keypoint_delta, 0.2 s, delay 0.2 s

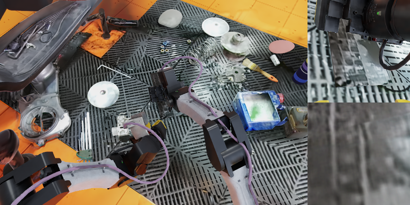R 51 839 562, -11 75 66, 98 -4 22, 94. L -1 740 351, 26 34 90, 85 -53 -4, 39. Camera 854, 0 86 51, 100 0 0

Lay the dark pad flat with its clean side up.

R506510498500498498488504499 L500500500496502500504498500
